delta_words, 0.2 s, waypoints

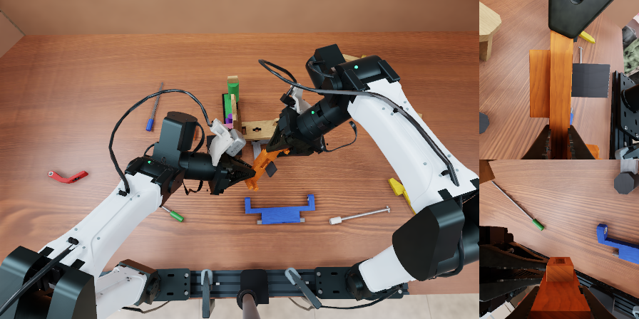R 75 589 215, -61 76 -22, 79 60 -13, 28. L 20 626 177, 91 42 2, 27 -53 -81, 12. Camera 787, 0 95 31, 100 0 0

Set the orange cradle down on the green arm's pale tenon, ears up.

R right 0 tipaway 0 close 12 L right 0 open 14
